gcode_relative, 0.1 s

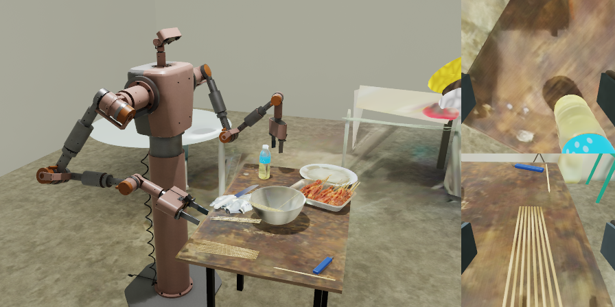R 366 -418 135, 93 0 -37, 1 -100 4, 78. L 449 426 139, 0 4 -100, 66 -75 -3, 78. Camera 947 -1676 890, -32 88 -34, 94 34 0

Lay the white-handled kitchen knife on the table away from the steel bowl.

T1 G91 G1 X-0.1 Y4.0 Z1.7 A-0.1 B0.4 C1.4 S78.0
T2 G91 G1 X-0.4 Y-0.4 Z-0.2 A-0.1 B0.1 C0.0 S77.9
